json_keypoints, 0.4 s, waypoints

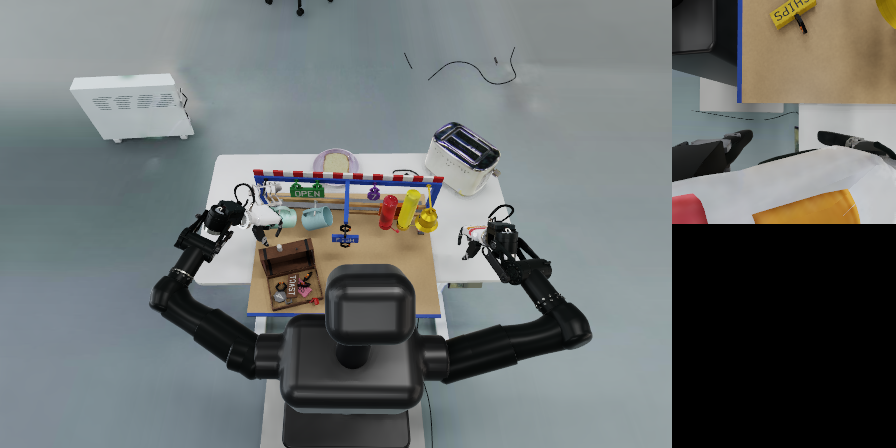R 377 -363 216, -22 37 -90, 97 3 -22, 54, tips -45 109 189, -51 188 198, -51 123 149, -71 125 142, -93 128 136. L 404 258 208, -45 -26 -85, 83 -47 -30, 44, tips -1 129 172, 4 196 184, 17 140 131, 32 150 122, 53 158 115. Camera -172 33 1299, 51 1 -86, 3 -100 0
{"right": {"points": [402.8, -407.6, 324.1, 340.5, -364.1, 224.1, 413.0, -361.7, 207.6], "thumb": [-45.3, 108.9, 189.4], "index": [-50.5, 187.9, 198.2], "middle": [-51.1, 123.1, 148.6], "ring": [-71.4, 124.5, 142.0], "little": [-92.7, 128.1, 135.8]}, "left": {"points": [458.1, 288.9, 310.9, 430.3, 243.0, 199.0, 377.5, 273.0, 217.8], "thumb": [-0.8, 129.1, 172.5], "index": [3.7, 195.8, 183.8], "middle": [16.6, 140.1, 131.2], "ring": [31.9, 149.5, 121.6], "little": [52.6, 158.4, 115.1]}}

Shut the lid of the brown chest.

{"right": {"points": [402.3, -407.9, 322.9, 336.3, -364.4, 223.8, 415.5, -361.9, 205.5], "thumb": [-45.3, 109.1, 189.4], "index": [-50.6, 187.5, 198.3]}, "left": {"points": [454.5, 286.7, 296.3, 425.0, 241.8, 184.9, 375.3, 270.1, 202.9], "thumb": [-0.9, 128.7, 172.6], "index": [3.6, 196.1, 183.8], "little": [52.5, 158.4, 115.1]}}
